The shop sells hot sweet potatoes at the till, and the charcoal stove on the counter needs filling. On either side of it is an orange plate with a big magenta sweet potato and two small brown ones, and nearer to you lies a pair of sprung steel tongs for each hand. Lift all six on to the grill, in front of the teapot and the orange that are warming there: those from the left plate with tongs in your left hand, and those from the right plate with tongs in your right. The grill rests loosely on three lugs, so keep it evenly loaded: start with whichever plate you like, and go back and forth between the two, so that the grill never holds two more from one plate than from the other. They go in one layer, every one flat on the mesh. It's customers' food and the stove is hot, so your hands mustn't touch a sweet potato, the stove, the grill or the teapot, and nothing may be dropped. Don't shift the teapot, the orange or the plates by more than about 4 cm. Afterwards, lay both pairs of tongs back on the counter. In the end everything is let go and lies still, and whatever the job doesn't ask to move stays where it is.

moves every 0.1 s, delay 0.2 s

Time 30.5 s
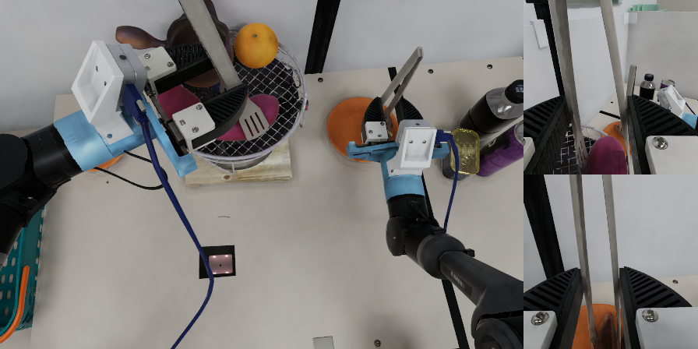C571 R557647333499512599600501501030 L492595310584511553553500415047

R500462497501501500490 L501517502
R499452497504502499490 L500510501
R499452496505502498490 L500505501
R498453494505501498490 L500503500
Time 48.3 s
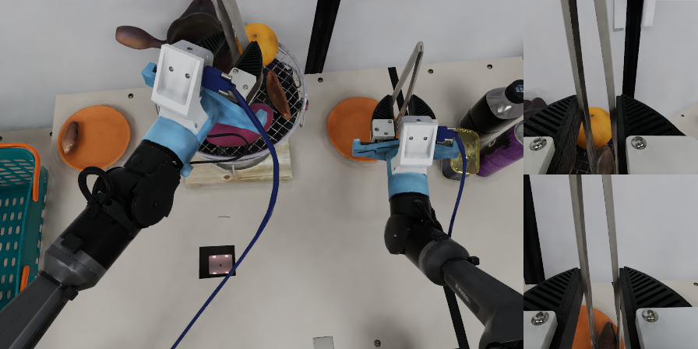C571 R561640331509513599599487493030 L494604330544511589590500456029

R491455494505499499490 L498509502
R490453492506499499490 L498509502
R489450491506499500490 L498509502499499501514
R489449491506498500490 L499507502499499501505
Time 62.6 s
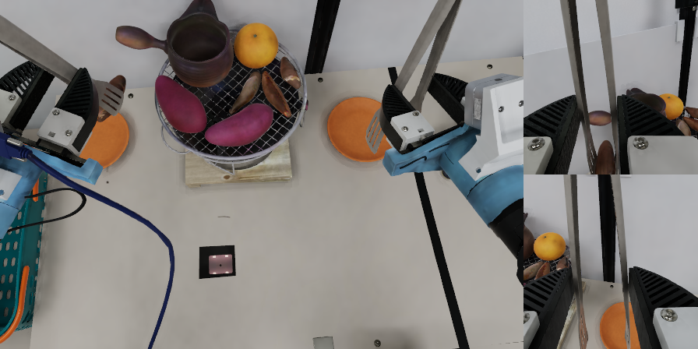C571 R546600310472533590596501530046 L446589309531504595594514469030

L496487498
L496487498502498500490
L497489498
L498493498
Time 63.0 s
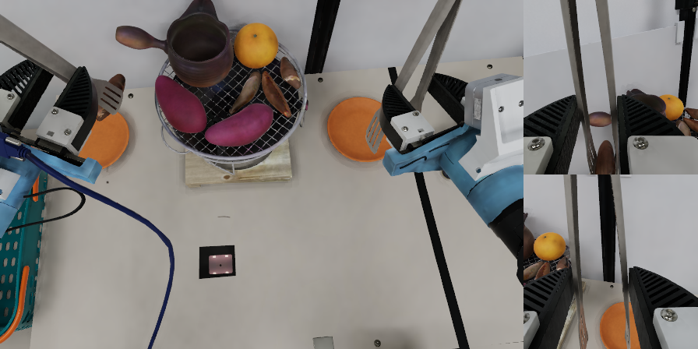C571 R546600310472533590596501530046 L446587309531503595594514469030

L499497499
hold
hold
hold
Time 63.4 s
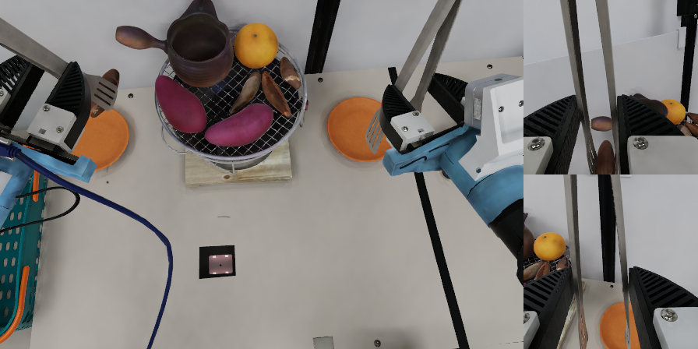C571 R546600310472533590596501530046 L445585309530502595594514470030

L513500500501503500490
L525499500501506500490
L537498499501509500490
L542500501500510499490
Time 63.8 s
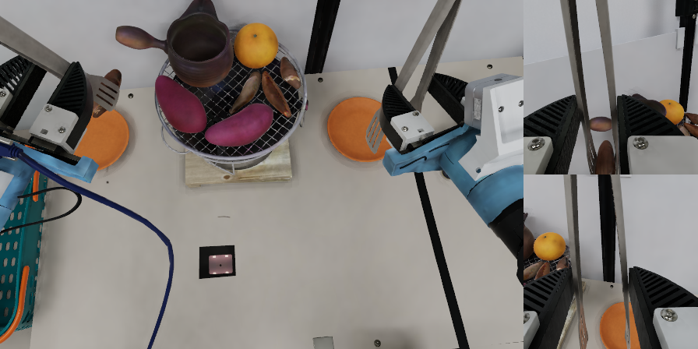C571 R546600310472533590596501530046 L448584308532501595594515468030

L542503502500510499490
L542504505499509500490
L542504508499509500490
L541503509499508499490
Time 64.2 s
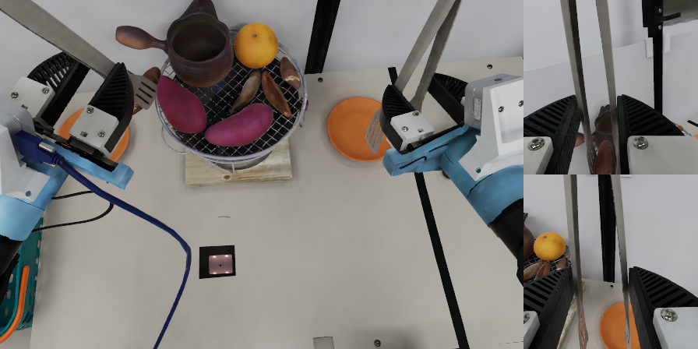C571 R546600310472533590596501530046 L463583307543499590589515458030

L540503513500507499490
L540503518500507500490
L535504519500505500490
L530510521499504500490
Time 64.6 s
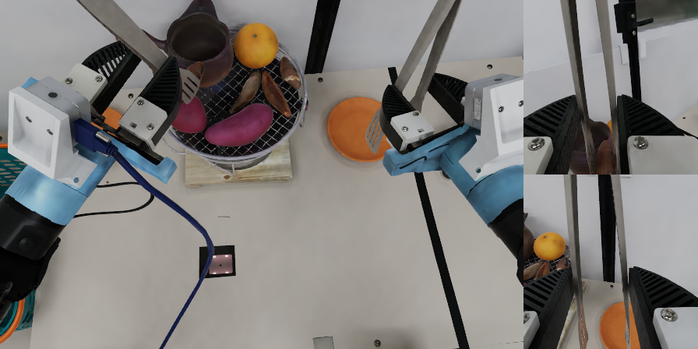C571 R546600310472533590596501530046 L476582311551498586585515450030

L527517523498503501490
L517523519497502502490
L509526514496501502490
L503527510496500502490
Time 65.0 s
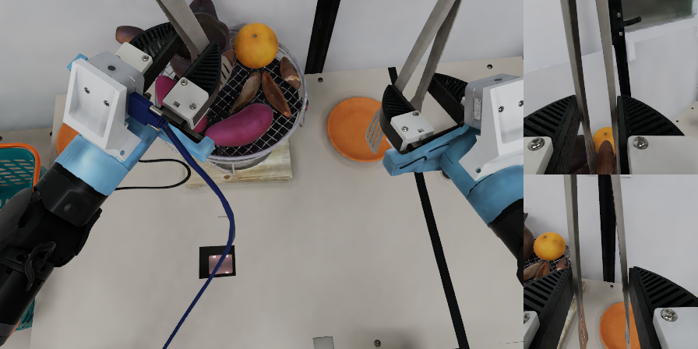C571 R546600310472533590596501530046 L485587317554501584583515446030

L500527508496500502490
L499529507496500502490
L499532507495500502490
L500532507495500502490
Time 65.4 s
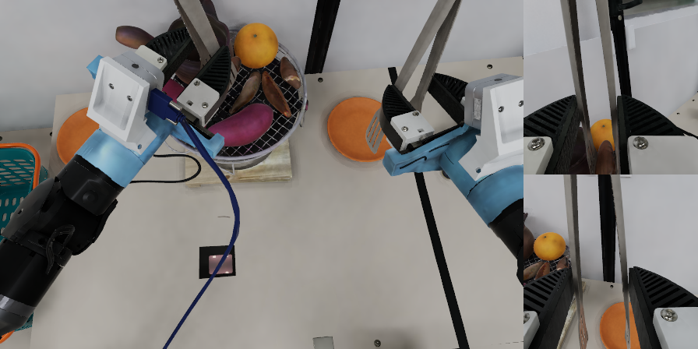C571 R546600310472533590596501530046 L486592319554504584583515446030

L499531508495500502490
L499529507496500502490
L498528507496500502490
L499520505
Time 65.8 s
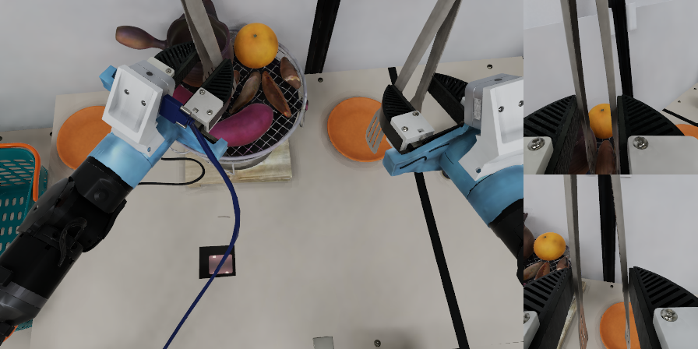C571 R546600310472533590596501530046 L485600321553510584583514446030

L500513503
L500508502
L500507501
L500507501500501499514
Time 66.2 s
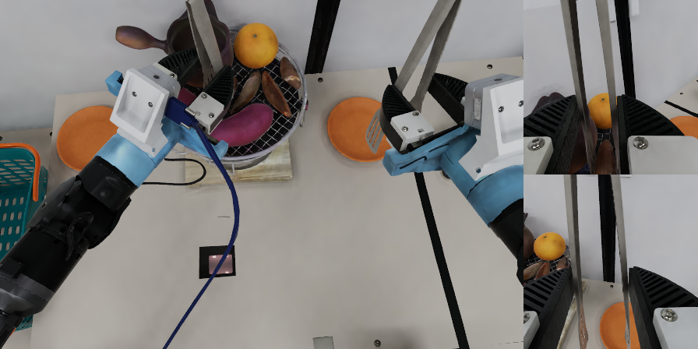C571 R546600310472533590596501530046 L485604322552512584583515447030

L501506501499501500505
L501505501
L500504501
L499490497502500499500
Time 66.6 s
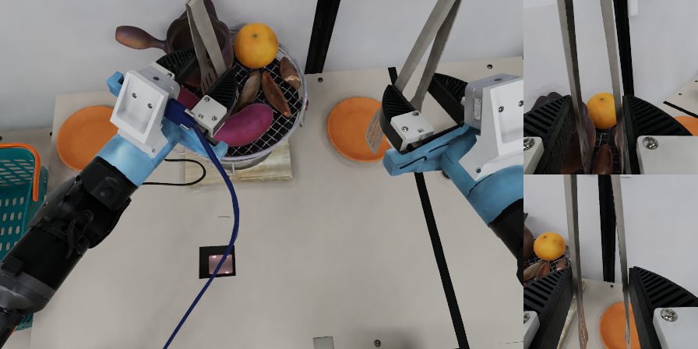C571 R546600310472533590596501530046 L485605322553512584583514446037

L499476493505501497500
L499458487508501495500
L498442482511502493500
L488444477510498494500
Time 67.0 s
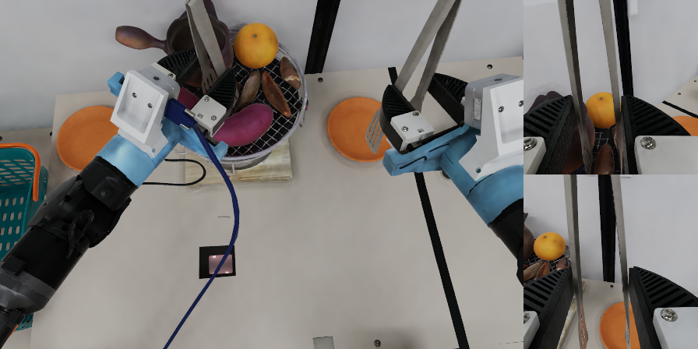C571 R546600310472533590596501530046 L485602321553510584583514446037

L478452474507495495500
L476466476504493497500
L468484479499490499500
L463496482495488501500
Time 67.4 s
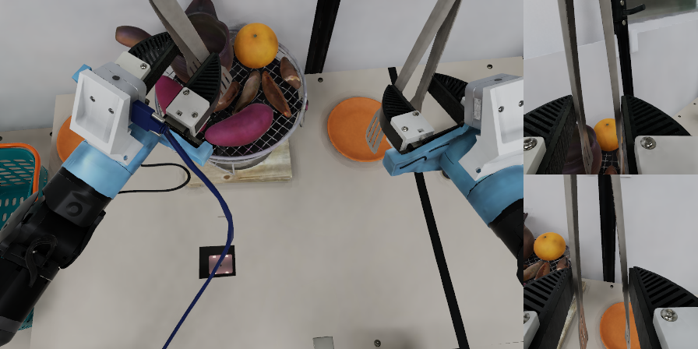C571 R546600310472533590596501530046 L480586314551499586585514450037

L461502483494487502500
L458501485493488501504
L455500488493488501500
L456500490492488501500
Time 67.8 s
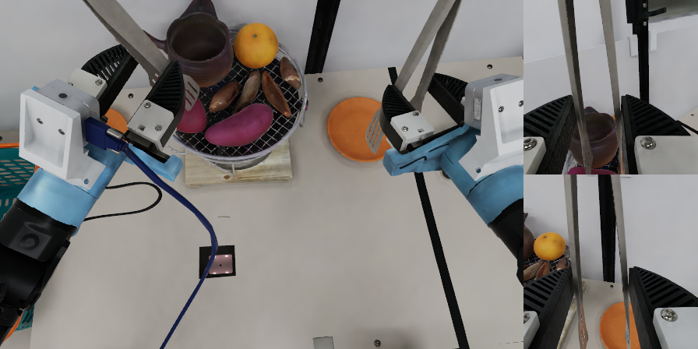C571 R546600310472533590596501530046 L469585309540504592591512460038

L455502491492490501500
L455504492491491501500
L457503492491493500500
L462508490491496500500
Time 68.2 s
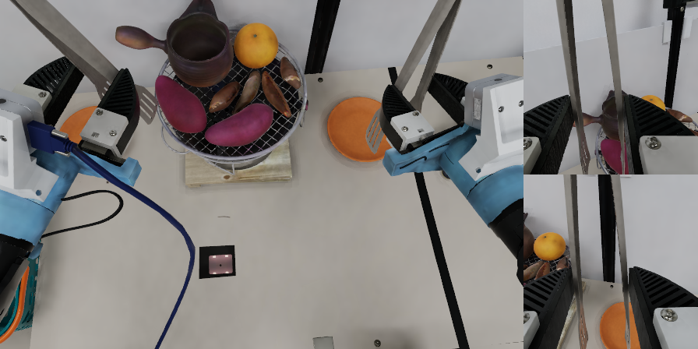C571 R546600310472533590596501530046 L453586307526512596596510473041

L465510487491497499500
L469511486492498500500
L482508489494499499500
L489512490494501499500
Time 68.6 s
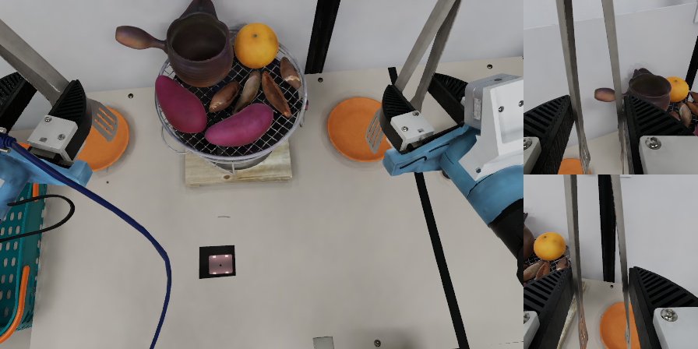C571 R546600310472533590596501530046 L439590305520523595597507478041

L491514490494501499500
L492515489495502499500
L493513490495502499500
L496510492496502499500
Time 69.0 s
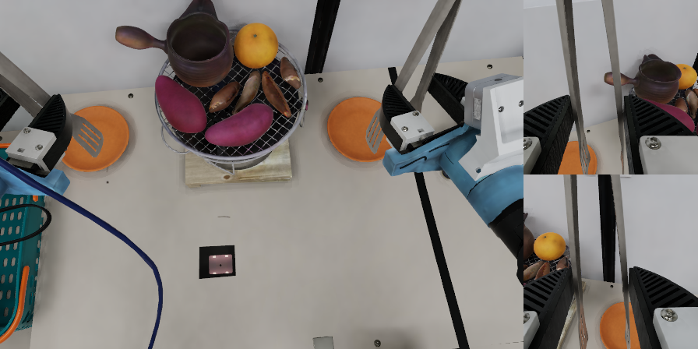C571 R546600310472533590596501530046 L435595302520529594598504478041

L498507493497502499500
L499506493
L499505493498501499500
L500505493
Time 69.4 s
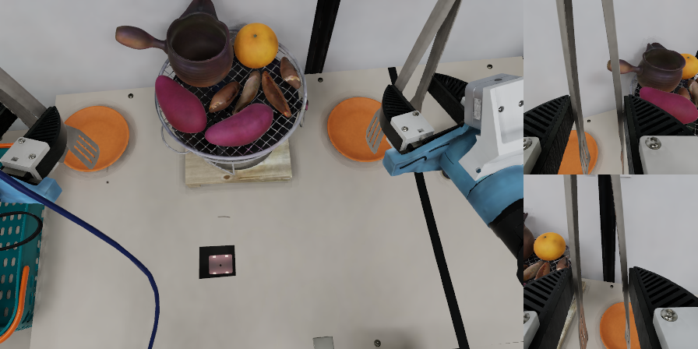C571 R546600310472533590596501530046 L432599301520532592597502478041

L500505493498502498500
L500504493
L502502494
L504500495
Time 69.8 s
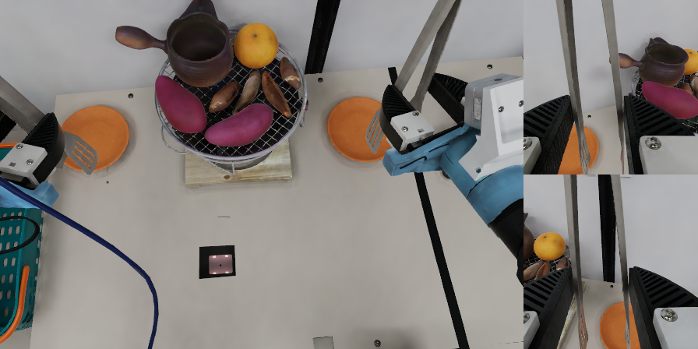C571 R546600310472533590596501530046 L430601300521533592598501478041

L505499496
L504499496
L504499496
L504499496
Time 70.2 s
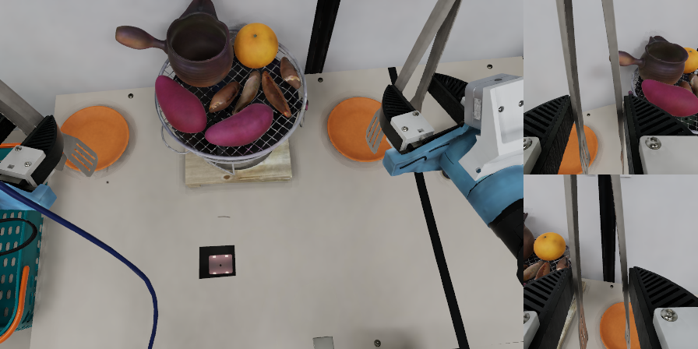C571 R546600310472533590596501530046 L431601300521533592597500477041

L502499498
hold
hold
hold
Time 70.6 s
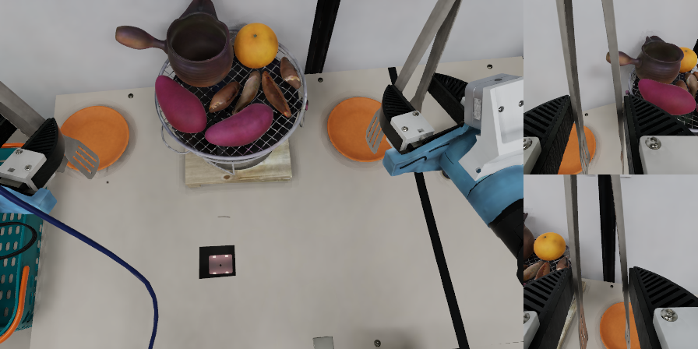C571 R546600310472533590596501530046 L431600299522534591597500476042

hold
R499506489498499498500 L501507493497501503500
R498513478496497495500 L502515486495502507500
R498521467493496493500 L502523480493504510500
R498528463491496491500 L501529477491504511500
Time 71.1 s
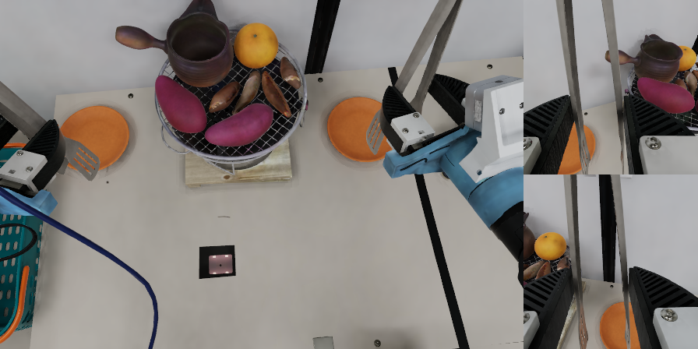C571 R546600308472534590595499531046 L432602297522536591597502475042

R498530461491496491500 L502530476490505512500
R499523473493497493500 L501522483493503509500
R498523473493497493500 L501521483493504508504
R497525470493496493500 L502522481492504509500
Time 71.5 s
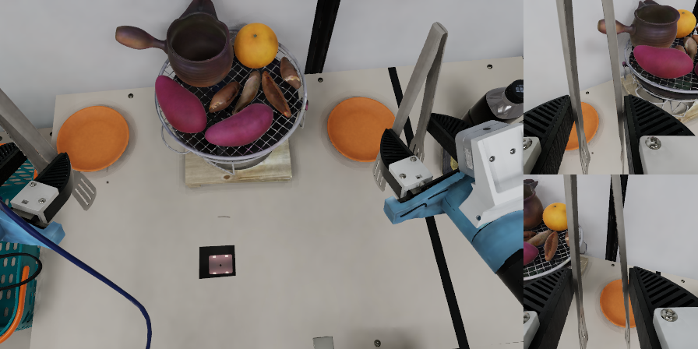C571 R546607296471543586593492535046 L432610290522546586595511470042

R497530464492495492500 L503526478491505511500
R497526471493496493500 L501522482493504509500
R497528472492495492500 L501523483492504509500
R498531471492495491500 L501524482491505509500
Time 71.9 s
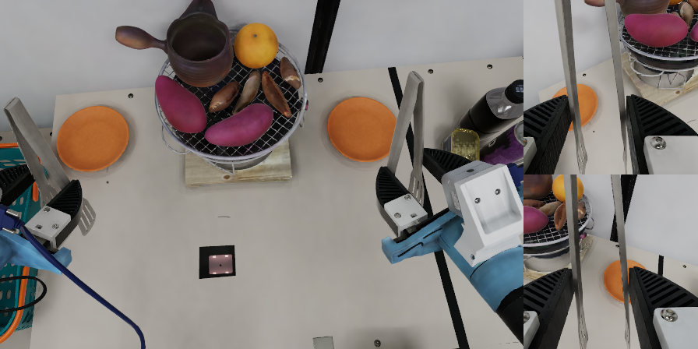C571 R545613286471550582591487540046 L433617284521555581592517464046

R498535467490494490500 L502527480490506511500
R499529475492496492500 L501522485492505508500
R500531477490495492500 L501524485492505509500
R500535477489494490500 L501526483490506511500
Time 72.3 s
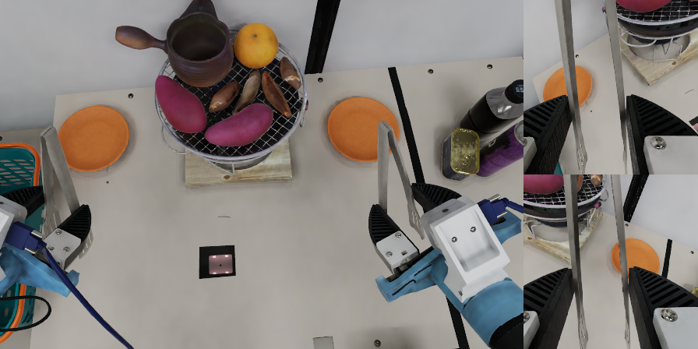C571 R544621276471559576586482547046 L434624278520564574588522457046

R499535478489494490500 L502526483490506511500
R500539479486493487500 L501531481488508512500
R502542481484493486500 L501535480486509514500
R502543484482492485500 L501538481484511515500
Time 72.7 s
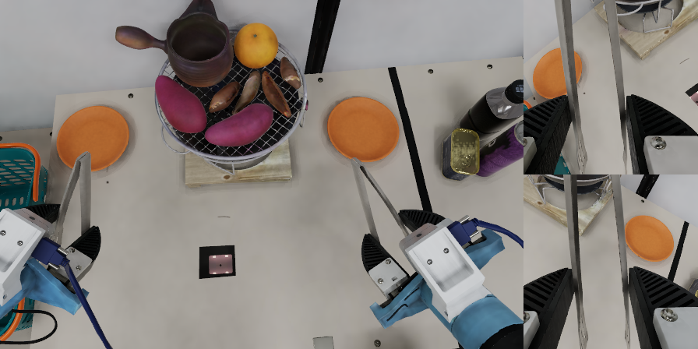C571 R543632268473571565579478557046 L435632271518575564580526447046

R502545488480493484500 L501539483483511516500
R502545491480493483500 L500540486482511516500
R503542492480493482500 L500539487482511517500
R504539493481493481500 L500538490482511517500
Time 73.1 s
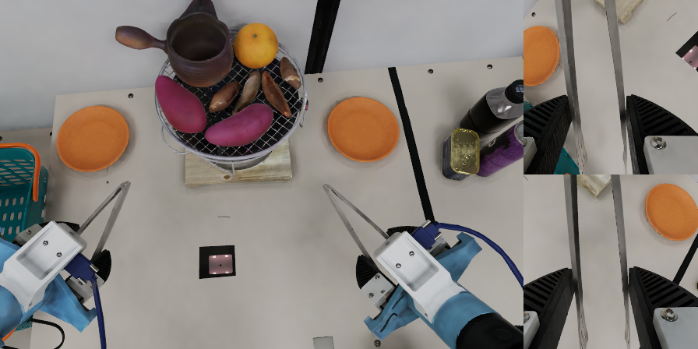C571 R543642265479584550571478567046 L436642266513585550570528434046

R504537494482493481500 L500536493483511517500
R504533496484494481500 L499532495484511517500
R504530496484494481500 L499530497485511518500
R504528496485494481504 L499528498485511518500
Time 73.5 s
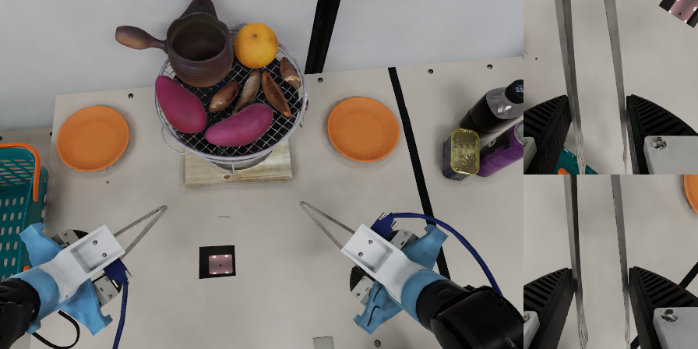C571 R543654263492595531561480577046 L437654263503595531555524420046

R505526496486494482500 L499527498486511518500
R505527496487495484500 L498525498487510517500
R505527496486497486500 L497525498488510517500
R505527496486498488500 L497526498487508515504
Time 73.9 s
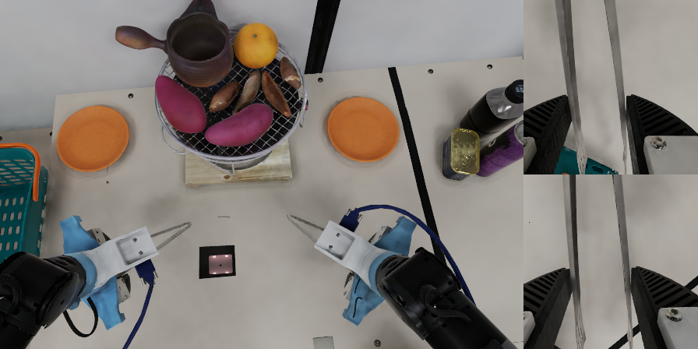C571 R543664262509599515551483584051 L438664261488598515539518410046

R505526496486499489500 L497528499487506513500
R505524496487499491500 L496530499487504510500
R505523496487499492500 L496531498487502508500
R505523495487499493500 L496527499488502506500
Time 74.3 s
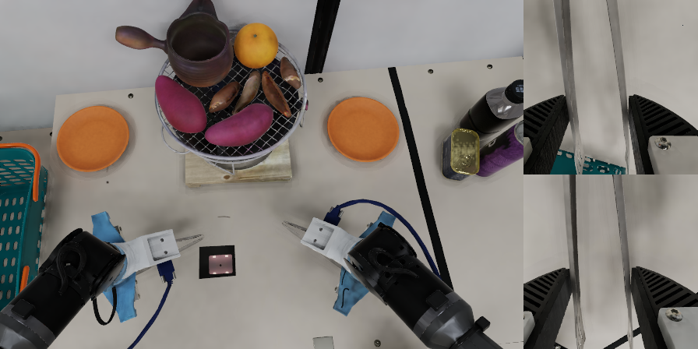C571 R542670262516599504549489586051 L439672261479598504532511406050

R505523495487500493500 L496524500490501505500
R505521495488500494500 L497515500494501503500
R505518495490500495500 L497508500496501502500
R505512495493500496500 L498503500498501502505
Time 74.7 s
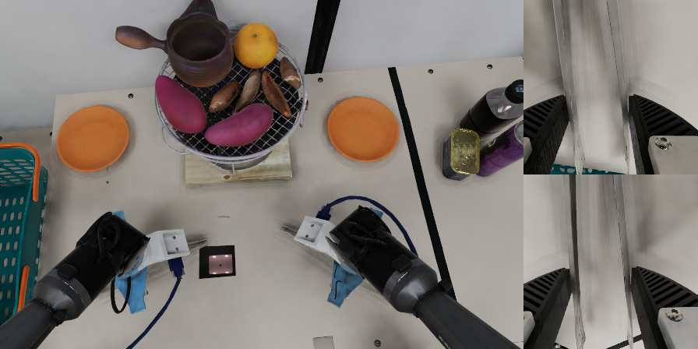C571 R543677262522597493548496588051 L438680261474596494531503405050

R504507495495500497500 L498502500499501501505
R504505496496500497506 L498502500499501501522
R504504496497500497506 L498502500499501502519
R505504495497500497522 L498502500499501501528
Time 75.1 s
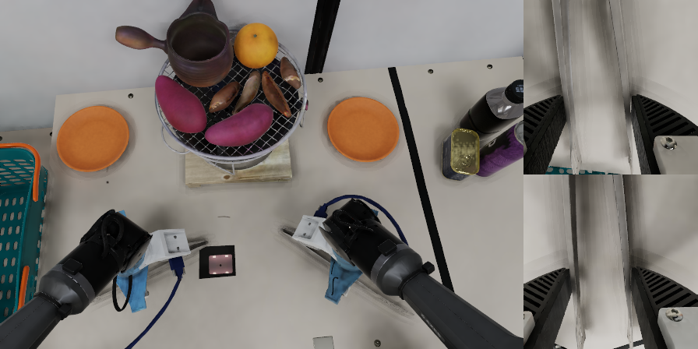C571 R543679262523597489548499588053 L438680261474596494531502405064

R505503495497500497519 L499502500499500501519
R504503495497500498528 L499501500499500501513
R504502496498500498519 L499500499499500501505
R503501497499500499513 L499490499503500500500
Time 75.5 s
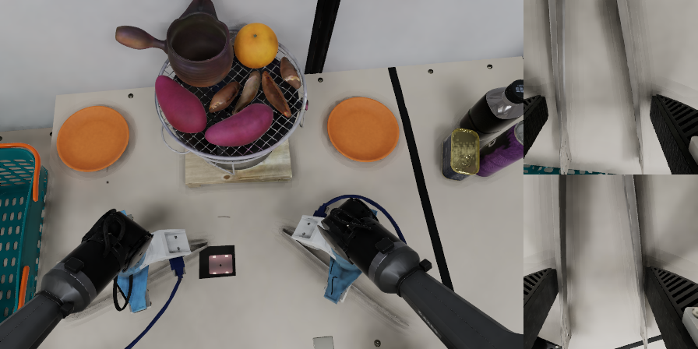C571 R543680262524596487548500588087 L438680261473596493530502405093

R502500498 L499480499506500499500
R502494499502500500500 L498467500512500498500
R502488499505500501500 L498459499515500497500
R501489499505500502500 L498470498511500498500
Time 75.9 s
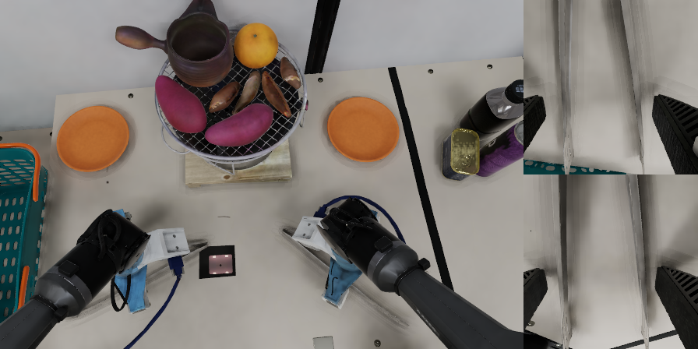C571 R543680261524596487548500588095 L438675262475597499530507405094

R500481500509500504500 L498471497512500498500
R499473501513500505500 L498468497515500497500
R499466502518500506500 L498464498517499496500
R499463502520500507500 L499465499517499496500
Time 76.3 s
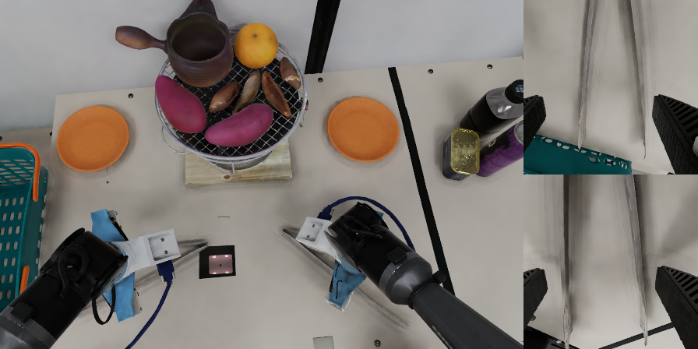C571 R544674261521598494548495587095 L438664262479597514530520407094

R499467501518500507500 L499478499511499498500
R499473501515500506500 L498490498506499499500
R499478501513500505500 L498498497
R499483501510500504500 L499500497
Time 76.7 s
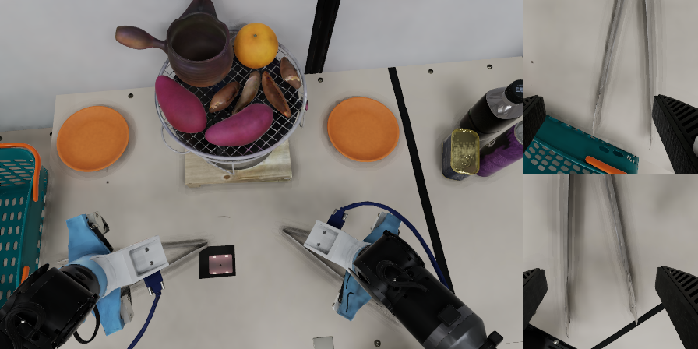C571 R544664262514598514549481585095 L438655262482594527532532411094

R499486501508500504500 L499500498
R499488501507500504500 L499500498
R499489501507500503500
R499489501507500503500
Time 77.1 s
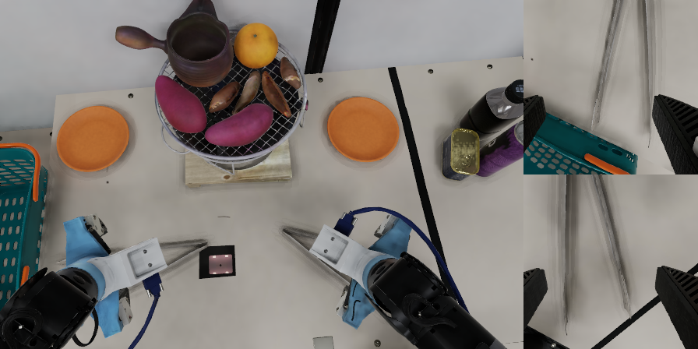C571 R544659262510597522550476583095 L438655261482594527532532411094

R499488501507500503500
R499489501506500503500
R499492501505500503500
R499495501503499502500
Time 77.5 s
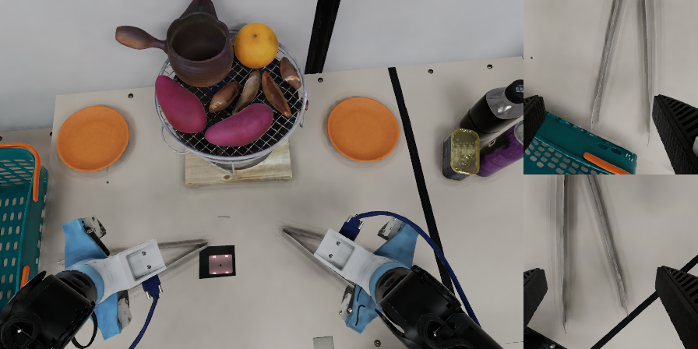C571 R544656261509596527551473582095 L438655261481594528533532411094

R499497501
R499497502
R498497501
R498497501
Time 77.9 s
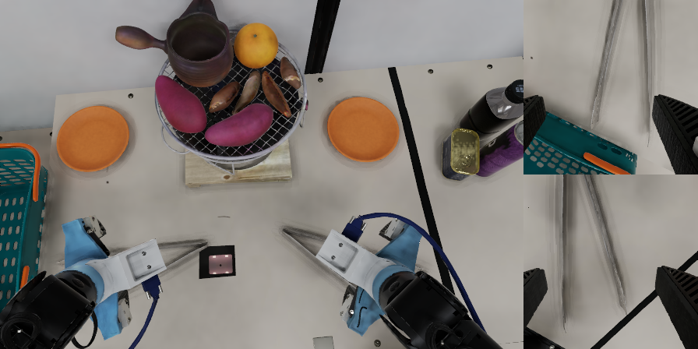C571 R544656261508596528551472581095 L438655261482594528532533411094

R498498501
R499499501
R499499502
R498500502
R498500502
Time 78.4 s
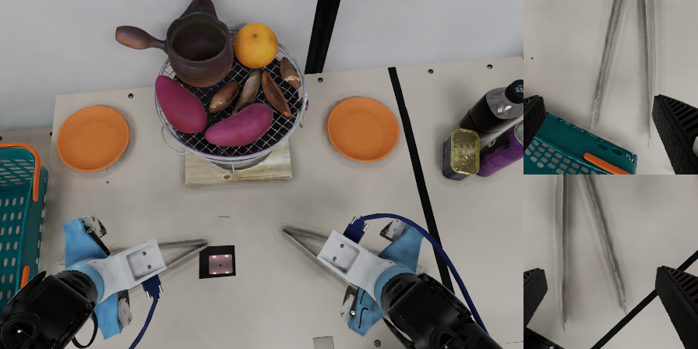C571 R544655261507595529551472581095 L438655261482594528532533411094

hold
hold
hold
hold
hold
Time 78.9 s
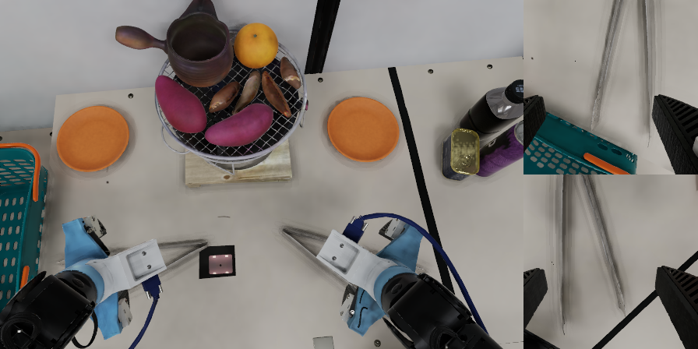C571 R544655262507595529551471581095 L438655261482594528532533411094

hold
hold
hold
hold
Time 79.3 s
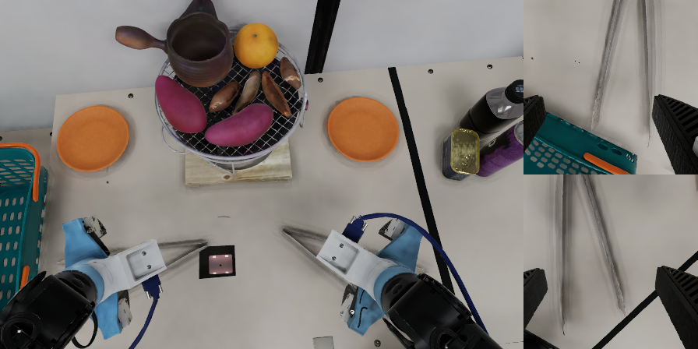C571 R544655262507595529551471581095 L438655261482594528532533411094

hold
hold
hold
hold
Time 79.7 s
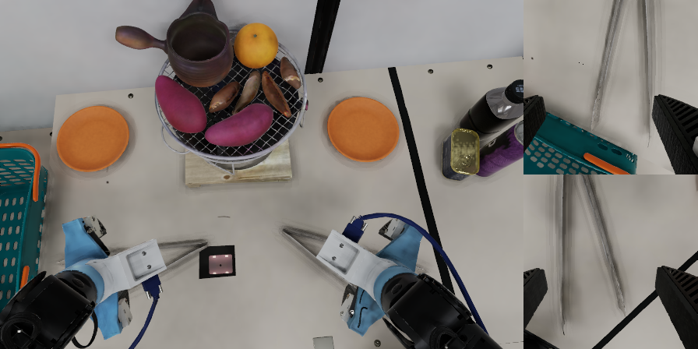C571 R544655262507595529551471581095 L438655261482594528532533411094

hold
hold
hold
hold
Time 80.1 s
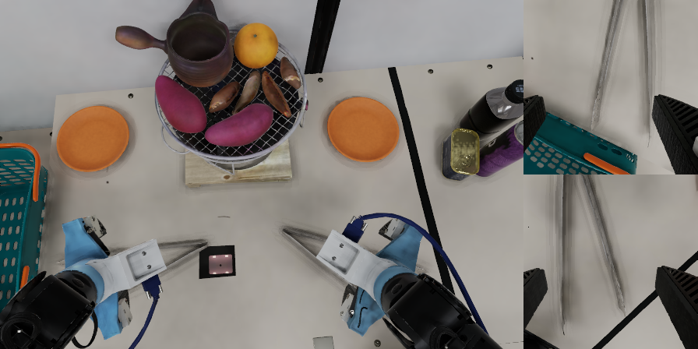C571 R544655262507595529551471581095 L438655261482594528532533411094

done
